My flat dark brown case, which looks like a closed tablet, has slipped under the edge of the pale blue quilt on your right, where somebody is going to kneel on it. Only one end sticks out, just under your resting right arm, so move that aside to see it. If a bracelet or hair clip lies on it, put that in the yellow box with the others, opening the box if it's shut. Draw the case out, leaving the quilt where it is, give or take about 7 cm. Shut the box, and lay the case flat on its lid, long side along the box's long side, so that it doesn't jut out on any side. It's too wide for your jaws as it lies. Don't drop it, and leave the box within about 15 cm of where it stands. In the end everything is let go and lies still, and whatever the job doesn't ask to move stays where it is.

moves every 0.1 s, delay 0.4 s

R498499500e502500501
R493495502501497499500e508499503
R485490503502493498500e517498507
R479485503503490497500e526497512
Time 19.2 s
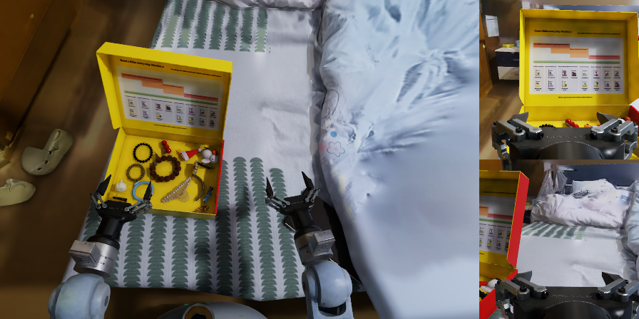C567 R551676316482526595598499519104e572670156 L447677310512527596599500488104e436670149

R473483502503487497500e534494515
R468482500503485496500e541491519
R465484496503483494500e547486522
R463488490502481493500e551480524
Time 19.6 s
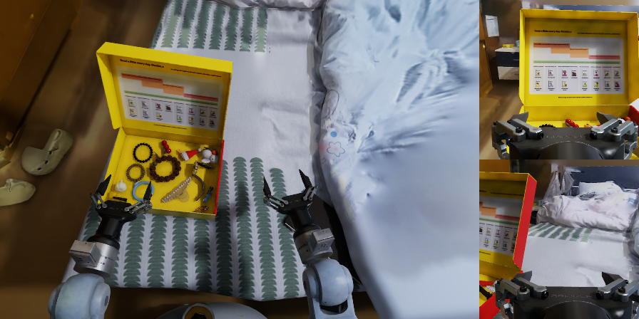C567 R546674317475525593596496527104e579669158 L447677310512527596599500488104e436670149

R465493485500480492500e554474526
R469498480499480491500e555467528
R476505475497480489500e556460527
R485513469495480488500e554452526
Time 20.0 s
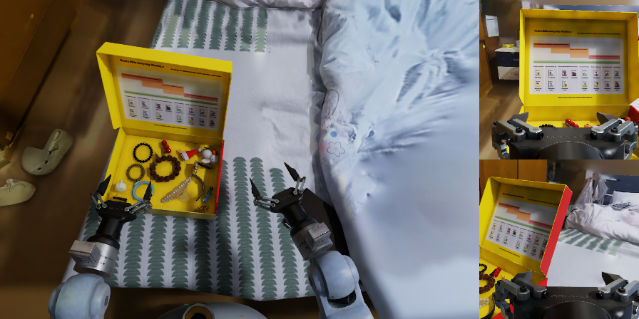C567 R532669315455525586587489549104e597663166 L447677310512527596599500488104e436670149

R496518466493481487500e552444524
R508523463491483486500e547437522
R521524462490486486500e542432518
R534525462489489486500e536427512
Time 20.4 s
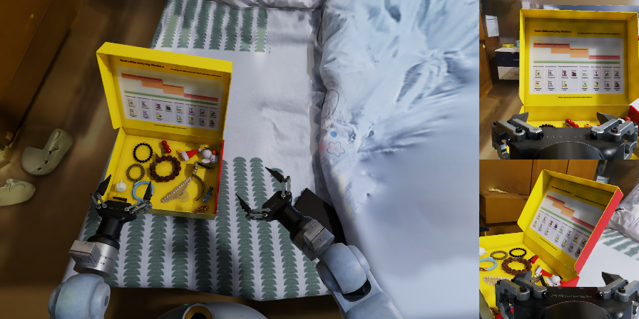C567 R523671305437537569567481572104e618647176 L447677310512527596599500488104e436670149

R545524462487492485500e529424508
R555520463487495485500e521422503
R562514464487498486500e514422498
R566508464487501487500e507424493
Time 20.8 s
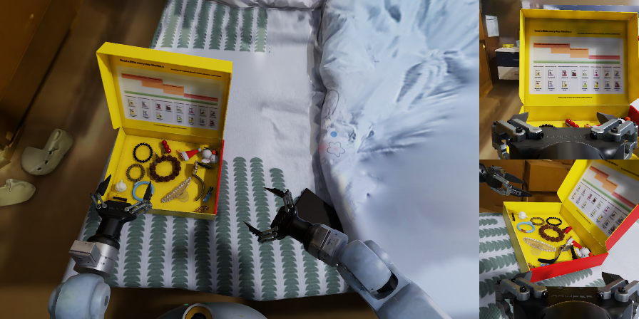C567 R531681289434558548547482586104e636620183 L447677310512527596599500488104e436670149

R568501466487503487500e500428489
R567495469489505488500e495433485
R563491470490507490500e490438484
R559489469491508491500e487444482
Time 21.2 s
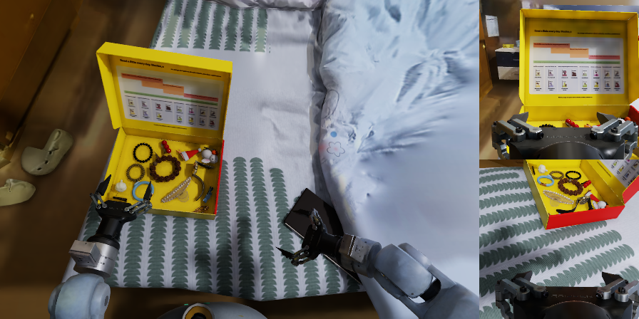C567 R555688274447578532541491591104e642590183 L447677310512527596599500488104e436670149

R553485474493509492500e485452482
R545484477494509494500e484459483
R537485480495508496500e485467485
R529487484496506497500e487475487
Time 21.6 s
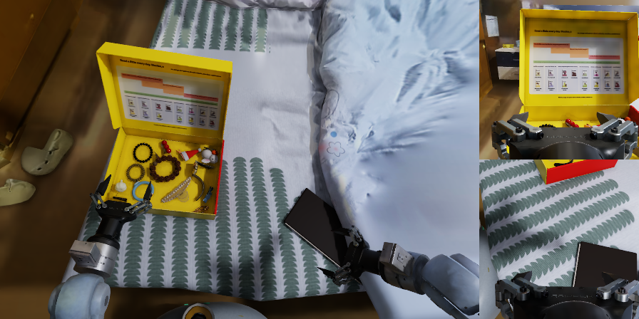C567 R582684262462589524549497587104e640564177 L447677310512527596599500488104e436670149

R521490489498505497500e490482490
R512494494499503498500e494490494
R504498497e498496497
hold
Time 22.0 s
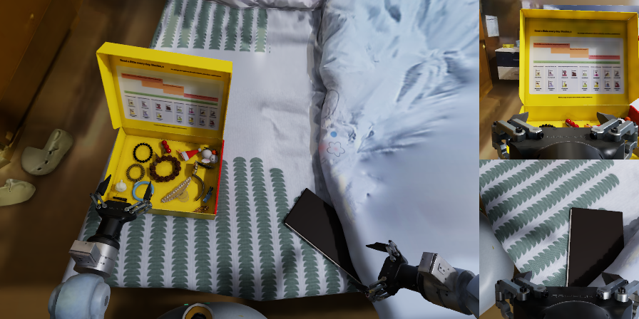C567 R597679253471593521558500581104e634550171 L447677310512527596599500488104e436670149

hold
hold
hold
R499507512499495498485
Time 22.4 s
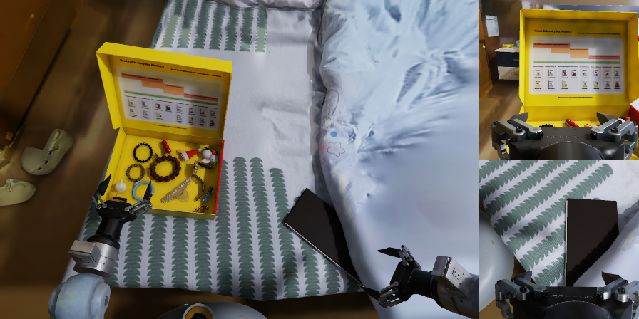C567 R600677252473594521560500580104e633548170 L447677310512527596599500488104e436670149

R498515525498489496485
R497516527498489497488
R499516528498490496481
R499518531497489495484
R497515528498490497489
R498515529499491497482e508587511
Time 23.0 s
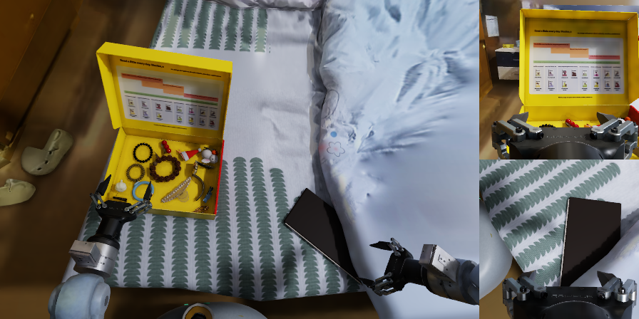C567 R599682258474595515551500586089e637558176 L447677310512527596599500488104e436670149

R498517531498489496485
R493514528498491499488
R495512533499491499482
R499514535499489496484
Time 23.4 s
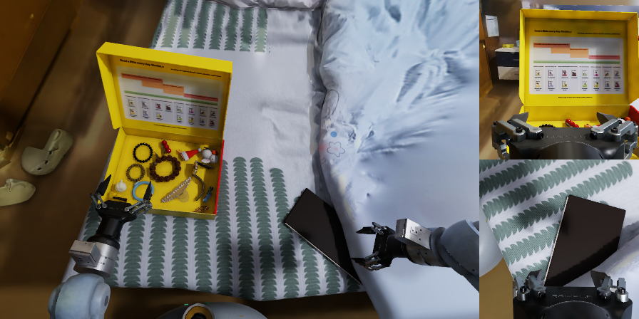C567 R600688267479598508537500593072e642580183 L447677310512527596599500488104e436670149

R496515528498491497489
R497514528498490497482e487511538
R499517531497488496484e486505542
R500515528498490495489
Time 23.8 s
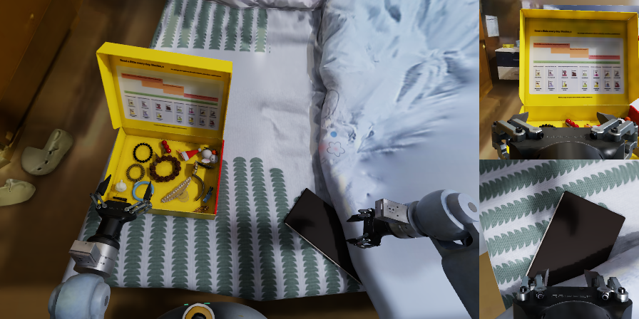C567 R599696280485599500520503598047e638612193 L447677310512527596599500488104e436670149

R499515527498490496482
R500516527497489496484
R498515525497491496488e484497535
R502508515499495497500e493490521
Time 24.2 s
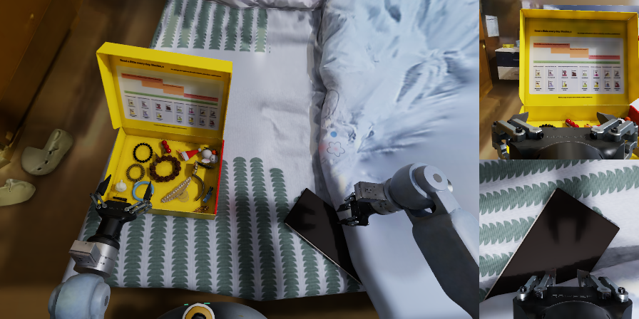C567 R597702291490599495505505600030e631619209 L447677310512527596599500488104e436670149

R502506513499496498484
R501507513499495498485
R498508513499495498492
R500507510499496498500e494488516
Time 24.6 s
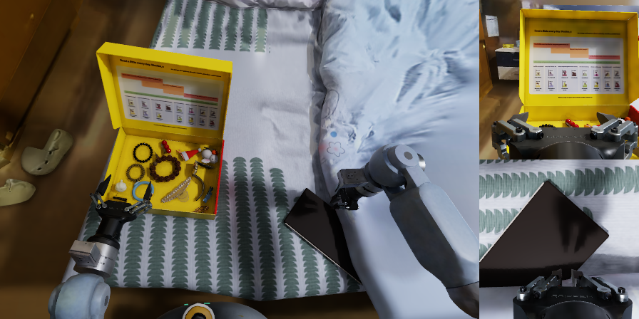C567 R596707298495600491494509599015e626621220 L447677310512527596599500488104e436670149

R500505508499497499500e497484515
R503503508500497498500
R502503508500497498500
R499504507499497499500
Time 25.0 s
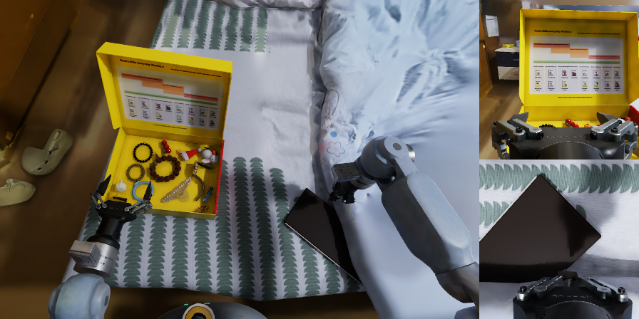C567 R596710303498599489487510599000e622620226 L447677310512527596599500488104e436670149

R499504507499497499500e494490512
R501503505e498487510
R502500503
hold
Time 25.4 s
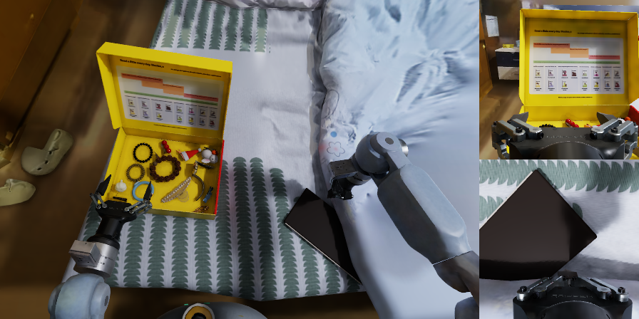C567 R596712306501599488483511598000e620616230 L447677310512527596599500488104e436670149

hold
hold
R500512501 L501491508498504507500
R500523501 L502483516497509513500
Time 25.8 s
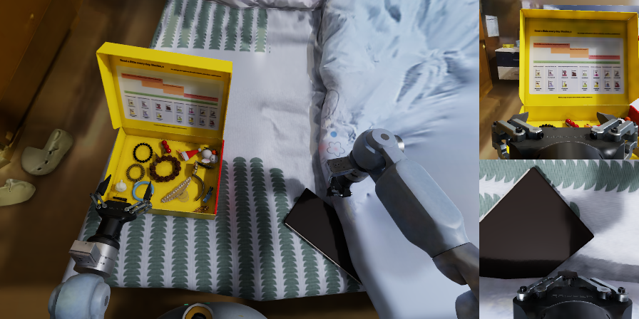C567 R597712307502599488482512598000e619614233 L447677310512527596599500488104e434670150

R501521496 L503471522498511516495e449494539
R502512495e500495502 L503473521497511516495e449490542
R502506497e502491502 L505472521498511516494
R504504498 L504473521498511516500
R502502491 L504474521497511516500
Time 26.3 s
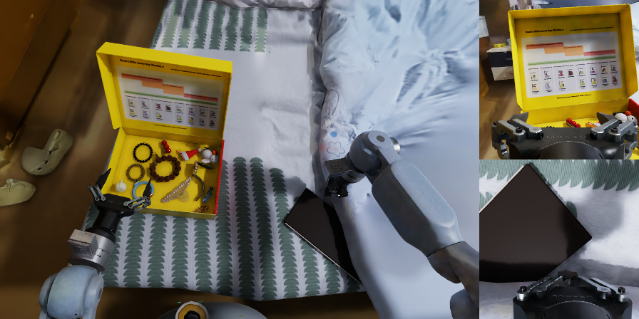C567 R596718307502599488481512598000e618615234 L447674315516534593597513478103e425669158

R500500484 L501475522497510516500
R500500479 L498478521496510519495e411396564
R498501478e513489489 L500479520496511519495e444403558
R497501478e512487490 L499476521497511518494
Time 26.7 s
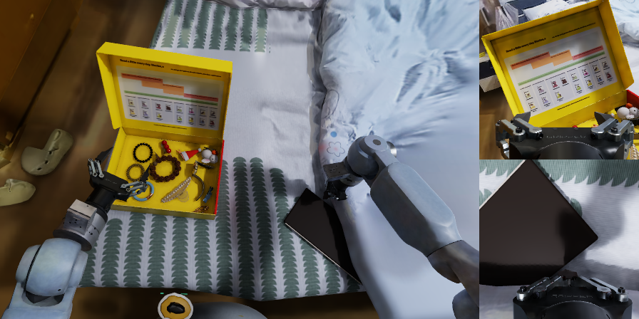C567 R597719306502599488481512598000e619613234 L449665322522541589589529464097e406661173

R499500478 L499474522497510517500
R498500479 L499475523497510517495
R496500478 L497474523498510518500
R495502476 L496473524498510517495
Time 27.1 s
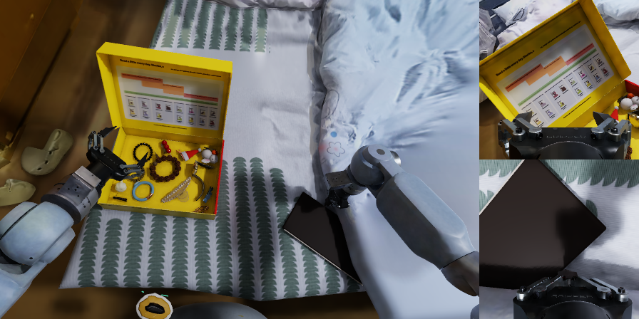C567 R597719299502599489482511598000e624611229 L451656330525553581571547448092e376623198

R494502477 L499474523497510517500
R493502477e507491492 L498474524497509517495e515454530
R492501476e507490492 L499474524497509516500
R492500477 L498477527497509516495
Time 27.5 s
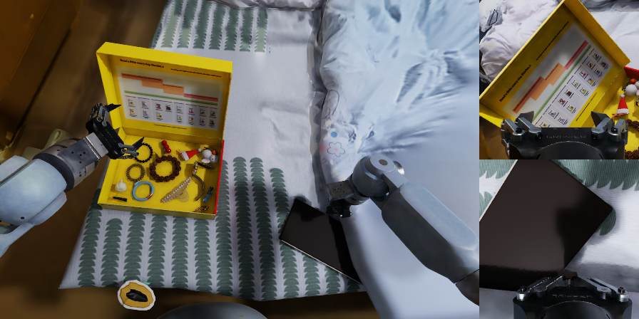C567 R597718292502599489482511598000e628608224 L452647337524563574549558435087e375598213

R491500479 L498480530497510516500
R494501486 L499485533497509515500
R498502491 L497489533498507513500
R500502495 L497493526498505510500e525478520
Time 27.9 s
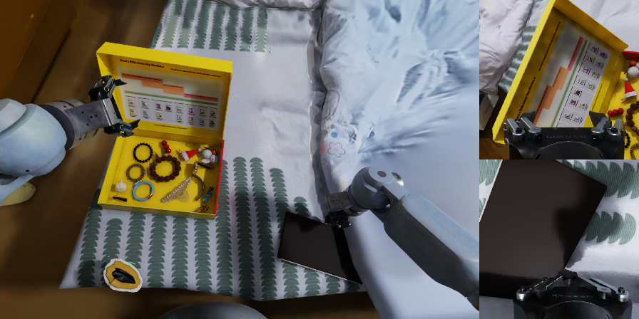C567 R594718285502599489482511598000e631605221 L453639346518572567525562426082e382582225

R500502496 L496496521499503507500e521483515
R500502496 L497497519499503506500
R500502496 L498499515499503505500
R500502496e500494502 L498499513499502504500
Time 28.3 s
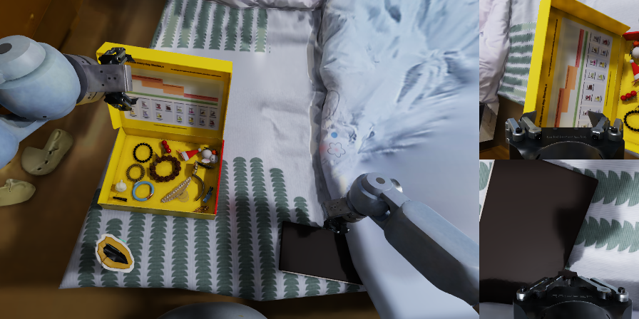C567 R593718282502599489482511598000e632604219 L454635356514577562506562422081e391573235

R500501497e500494503 L498499510499501504500
L498499509500501503500
L499499509500502503500
L498500508499501503500
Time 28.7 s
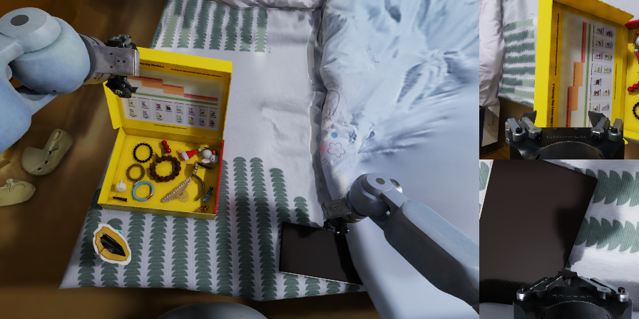C567 R593718281502599488482512598000e632604219 L453635363510579560496561421081e398568240

L500499508499501503500
L499499506
L498499503
hold
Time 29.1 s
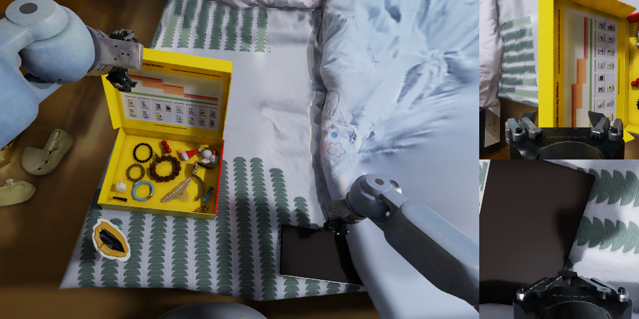C567 R593718281502599488481512597000e632603220 L453635366508580559492560420081e402567243

hold
hold
R512502501501500492500 L500505508
R525505502501500484500 L500510516
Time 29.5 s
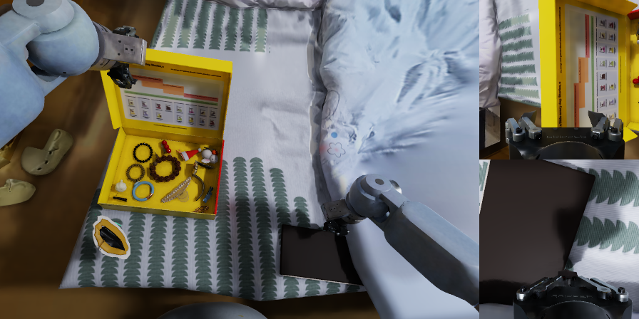C567 R593718281502599488481512598000e631603220 L453635367507581559491559420081e404567244

R526504498501499482500 L500515517
R525502496501499481500 L499515515
R507500492500499489500 L499514512
R487499490 L500514510
R483498488 L500514509
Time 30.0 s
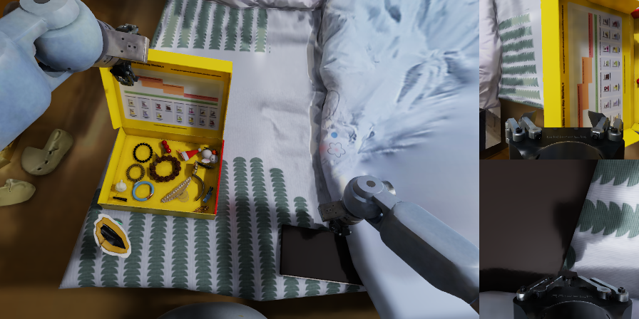C567 R601720281520597490484514598000e630603222 L454637372507581559490559420081e407569247

R483498486e499494504 L500514508
R483498486e498493505 L500514507
R483498487 L500514507
R483499489 L501513507
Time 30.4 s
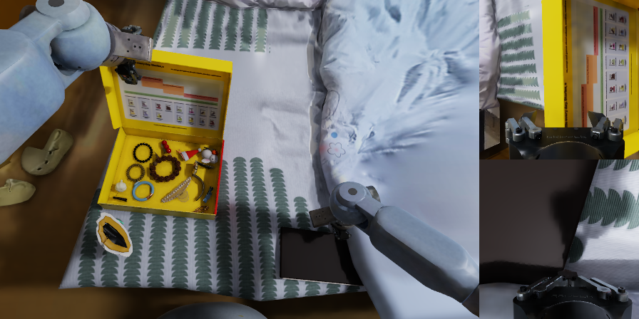C567 R601719278529595490485514598000e629603224 L454642376507581559490559420081e411572250

R485499490 L500511506
R488499492 L500509505
R493500495 L499506503
R495500495 L500503501
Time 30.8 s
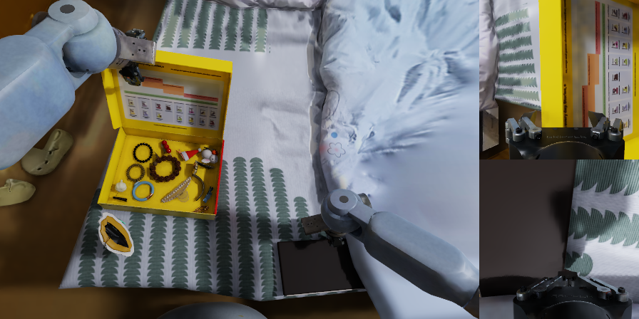C567 R595718273529595490485515598000e629601225 L454647379507581559490559420081e414575251

R495500495e498494504
R493500494e498493505
R493499495
R493499496
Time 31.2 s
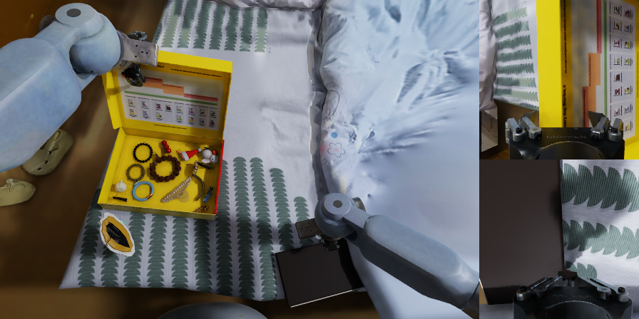C567 R592718271529595490485515598000e628601226 L454649380507581559491559420081e415576252

R495499497
R497500498
R499501499e501506496
hold
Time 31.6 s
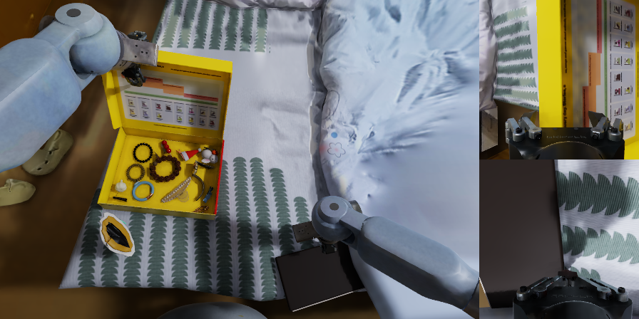C567 R590718269529595490485515598000e628600227 L454649380507581559491559420081e415576252

hold
hold
hold
R500489501 L500500494501500500500
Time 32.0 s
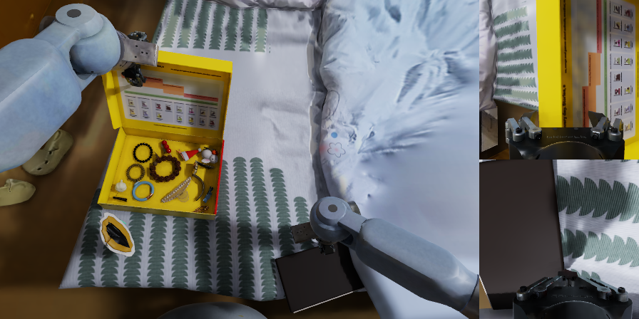C567 R589717269529595490485515598000e628602226 L454649380507581559491559420081e415577252

R500478504 L499501489
R498480501508499504514 L499496478503501499500
R496487496516497507507 L499490470505502499500
R495494484515497508508 L499490463506502499493
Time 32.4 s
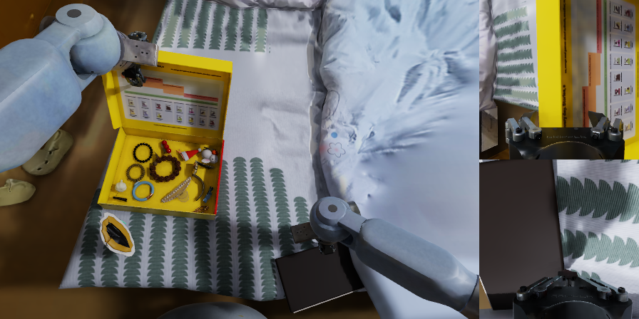C567 R589717268530595489485516598000e630602223 L454650380507580559491560420081e413576251

R490495485513497508500 L502491461506503499493
R493494490512498506500 L503493460506503499494
R495495490512498505505 L503497459506502499493
R496495490512497506500 L503499458506502499495
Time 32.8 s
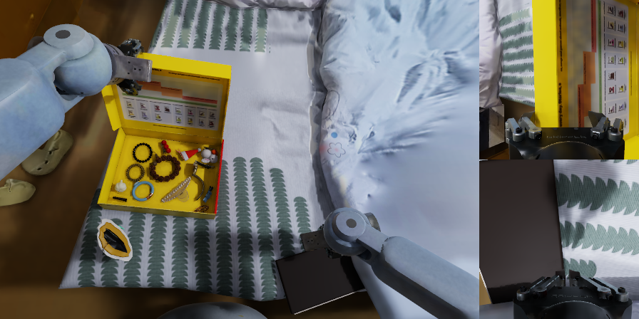C567 R589711267522597505482499598006e636602210 L452647370508575565491566425079e402575244

R496495488511497506500 L503501459505503498500
R496494489511497505506 L503504459505503498495
R495495489512498506505 L502507459505502499495
R496496487511498506500 L501510459504502499500
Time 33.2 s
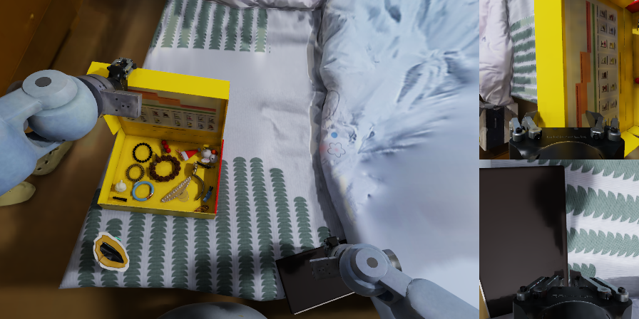C567 R588709264513596523480479596012e641599194 L451644356509568573490573433071e388575232

R497496486510497505506 L501514459503502499500
R496496487511497505506 L501516460502502499500
R497496486511498506500 L501517461501502499500
R498497485511498506506 L500519462
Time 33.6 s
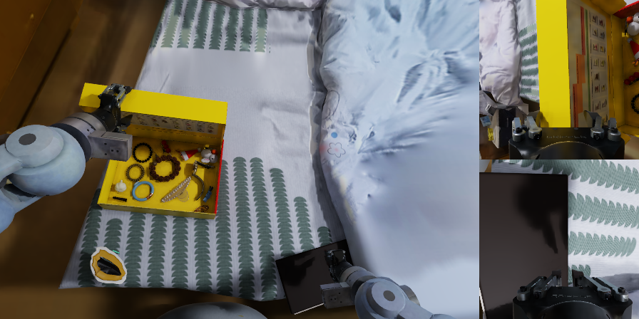C567 R587706261505591541480461590017e643588184 L450644342512561578490579439067e379578221

R499497485511498505505 L499521463500502500500
R498498484510497505500 L499522464501502500500e489515475
R499498484510497506506 L499524465e490516476
R501499483511498506505 L500526466501501499500
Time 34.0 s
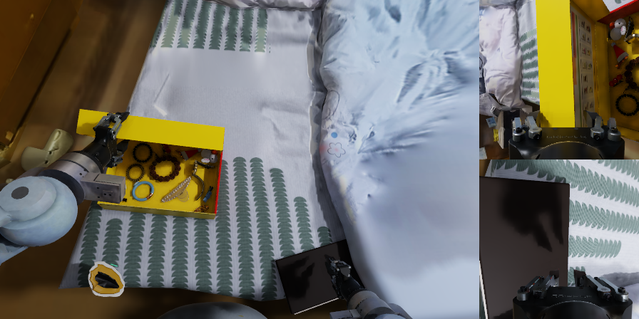C567 R586703258496582556481444581024e643578179 L449649328514558580490581443067e372582210

R503499482511498505500 L500525469
R502500480511498504500 L499529469500501499500
R502501479511498504500 L499529471501502499500
R502502477510498505500 L499531472
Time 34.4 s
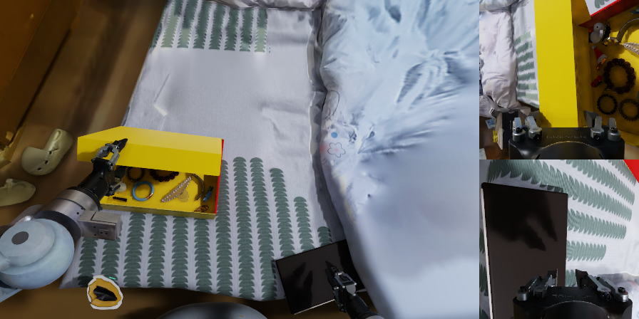C567 R585701252487571569484430569030e642574178 L449657316516555582489583446066e369587202

R505502473511497505500 L498533474500501499500
R506503469511497504500 L499533476
R507506466510498504500 L498535477500501499500
R506505466511497505500 L497535481501501500500
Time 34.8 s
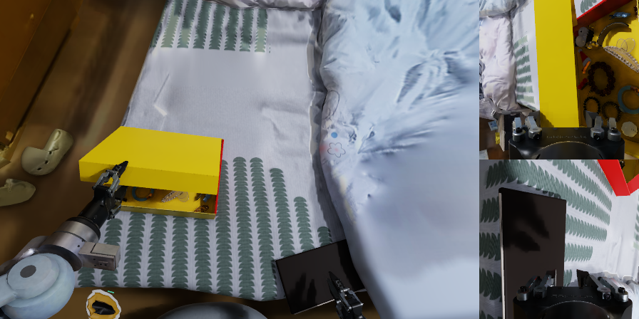C567 R585700245480557580488418556031e643578180 L448668305518553583488585448066e367591196

R507506465511497504500 L496538483501500500500
R508507466511497503500 L497539483
R506513475511497504500 L497540486500500500500e504520505
R505520484512497504500 L497540489e505522506
